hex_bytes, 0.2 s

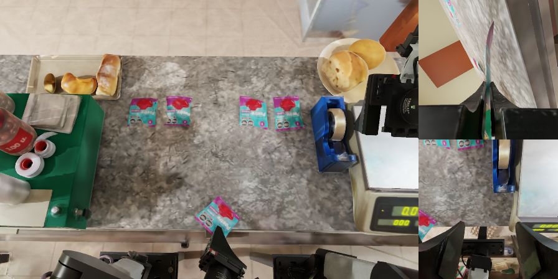R 319 474 216, 0 87 49, 100 2 -4, 66. L 22 737 29, 35 52 78, -39 84 -38, 4. Camera 800, 0 93 36, 100 1 0

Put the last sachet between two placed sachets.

8008008008008008003CB8356E575981D86275AFFF
